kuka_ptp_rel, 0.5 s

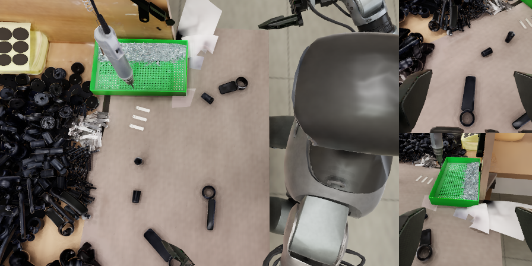R joints 20 -20 -64 -38 34 38 71, 169 -274 187, 87 39 -30, 40 -92 -4, 82. L joints -4 49 53 -42 1 84 -84, 219 278 175, 73 -33 -60, -38 -92 5, 82. Camera 167 162 756, 7 -23 -97, -95 -30 0

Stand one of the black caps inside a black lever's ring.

R: PTP_REL {A1 -0.67, A2 -5.88, A3 8.04, A4 -6.33, A5 -7.45, A6 0.34, A7 -4.02}
R: GRIP(39.1)
